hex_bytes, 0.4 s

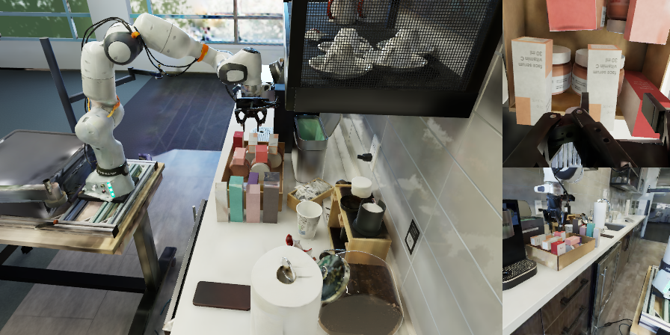R 0 672 1311, 1 100 2, -100 1 2, 57. Camera 862, 0 55 83, 100 0 0

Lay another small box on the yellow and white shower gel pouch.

7758067F58038017ED596
